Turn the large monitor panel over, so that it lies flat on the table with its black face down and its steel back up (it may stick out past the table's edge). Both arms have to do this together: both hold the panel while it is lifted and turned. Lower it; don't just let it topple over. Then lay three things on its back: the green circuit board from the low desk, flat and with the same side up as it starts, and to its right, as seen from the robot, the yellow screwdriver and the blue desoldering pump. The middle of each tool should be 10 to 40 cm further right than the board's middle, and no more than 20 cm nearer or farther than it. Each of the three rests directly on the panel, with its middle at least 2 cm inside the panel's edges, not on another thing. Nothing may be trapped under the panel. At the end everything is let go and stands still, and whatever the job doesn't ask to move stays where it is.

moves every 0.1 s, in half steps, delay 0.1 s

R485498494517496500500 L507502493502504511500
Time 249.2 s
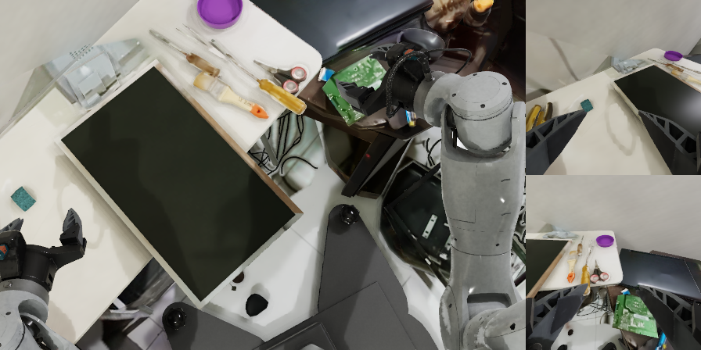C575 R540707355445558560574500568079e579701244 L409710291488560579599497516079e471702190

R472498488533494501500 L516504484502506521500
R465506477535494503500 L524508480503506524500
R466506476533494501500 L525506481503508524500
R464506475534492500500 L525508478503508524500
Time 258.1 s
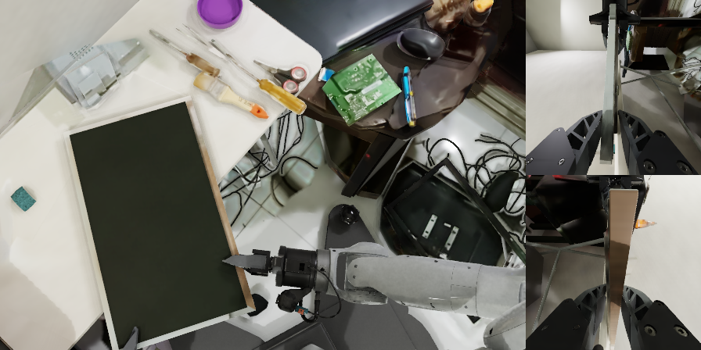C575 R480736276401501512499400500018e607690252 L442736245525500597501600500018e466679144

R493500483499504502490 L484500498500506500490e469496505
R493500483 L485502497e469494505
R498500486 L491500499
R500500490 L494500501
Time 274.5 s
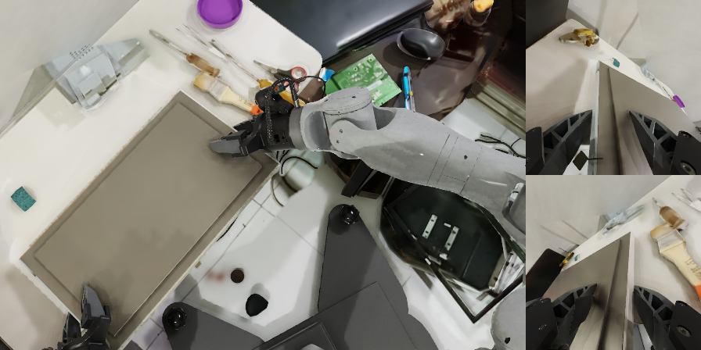C575 R478728329415552510546563562052e599677285 L419729259468549581556441558051e498686154

R475500477490500498490 L500490527505498493490
R475498477491498499490 L502488526505498493490
R476498475491498499490 L505490523505498493490
R478496475493496500490 L511490522505502496490
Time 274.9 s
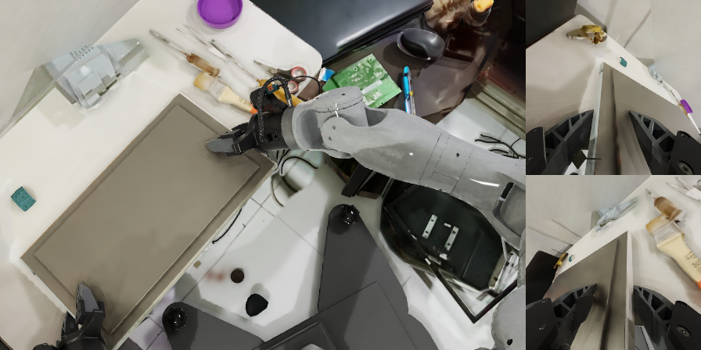C575 R477730330418557510552564557051e597678285 L416731260467553578551440562049e498689158

R480498473494496501490 L512494521503502495490
R480502473493498500490 L512498521502502494490
R480502473492498497490 L514500522501502491490
R481500475494496501490 L518498520503504492490
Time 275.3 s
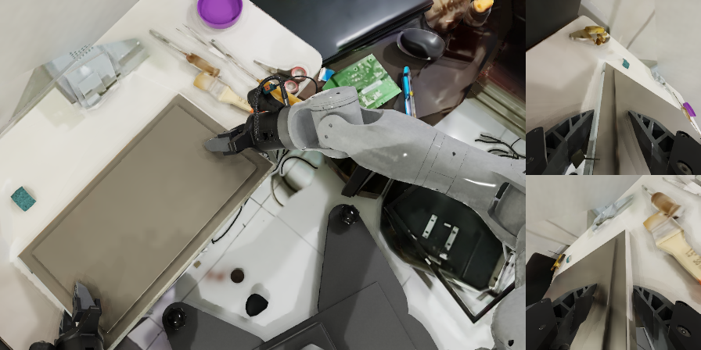C575 R476731330420559511555565553052e595678285 L415731261465554576548441564049e498690159

R482496473498494503490 L519496518503504495490e494500498
R484496471498494503490 L520496517505504496490
R482496473496494502490 L522496518505506496490
R482494473496492502490 L522496518505506496490
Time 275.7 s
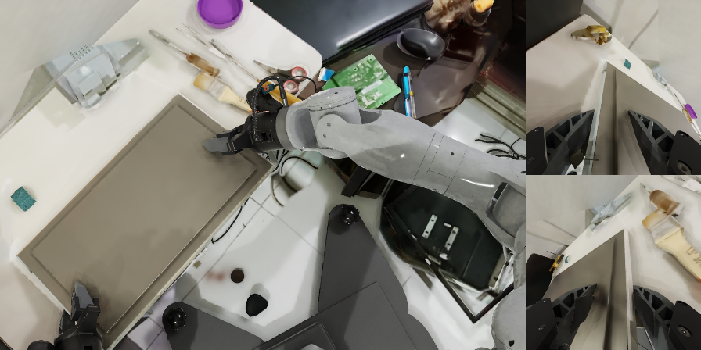C575 R476731330420559511555565553052e595679285 L415732261465555576547440565048e497690160

R484494474498492503490 L521496519505506496490
R484494474498494503490 L521496519505506496490
R484494474498494503490 L521494519505506496490
R484494474498494503490 L521494519505506496490
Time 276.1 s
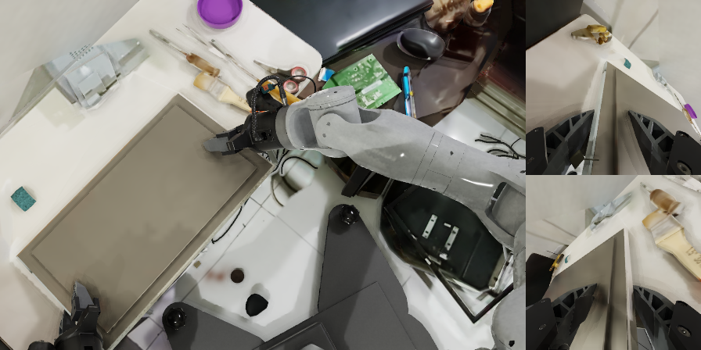C575 R476732330420560510555565553052e595679285 L415732261465555576547440565048e497690159

R484488474498494503516 L518492515505506496516
R484482474498494503516 L515488513504506498516
R490482486498494503514 L507486507504506498520
R501484506 L496484499504504498510
